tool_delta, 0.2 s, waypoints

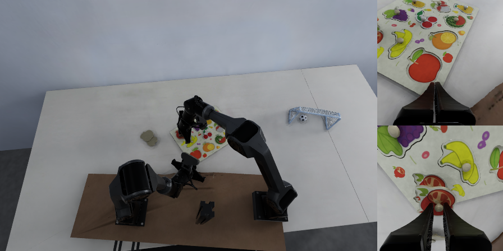R -44 924 430, -25 97 -4, 21 1 -98, 11. L 17 959 289, 39 68 63, 85 0 -52, 0. Camera 976, -1 89 46, 100 1 0

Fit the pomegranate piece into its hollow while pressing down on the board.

R501493511501498500489 L487499500500495500500
